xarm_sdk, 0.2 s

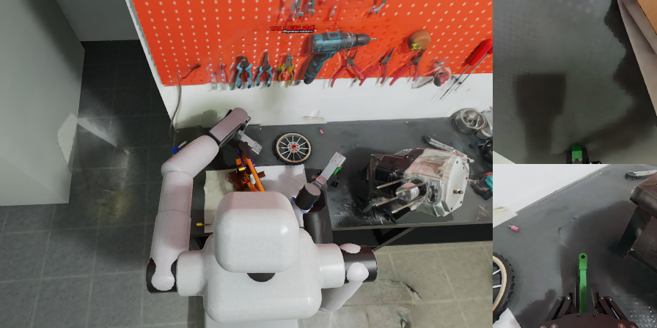R 402 -339 66, 57 -58 -58, -72 -70 -1, 22. L 592 131 16, 18 36 -91, -90 44 0, 13. Camera -117 42 1152, 47 -3 -88, -5 -100 1
right.set_servo_cartesian([402.3, -339.0, 65.6, -179.5, -54.9, -46.2])
right.set_gripper_position(264)
left.set_servo_cartesian([591.5, 130.7, 16.2, 180.0, 23.9, -116.3])
left.set_gripper_position(158)

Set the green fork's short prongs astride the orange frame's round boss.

right.set_servo_cartesian([410.2, -348.2, 57.7, -179.4, -55.0, -46.2])
right.set_gripper_position(258)
left.set_servo_cartesian([591.5, 130.7, 16.3, 180.0, 23.9, -116.3])
left.set_gripper_position(0)
